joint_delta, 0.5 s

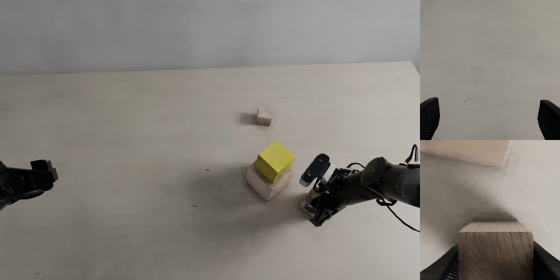R joints 1 95 -32 32 25 -77, 256 -255 36, 19 23 -96, 74 -68 -2, 49. L joints 9 56 -33 0 29 1, 261 356 217, 68 14 -72, 21 -98 0, 86. Camera 5 9 726, 53 -2 -85, -3 -100 0

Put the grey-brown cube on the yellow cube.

R508442483424560592457 L500500499500500500499
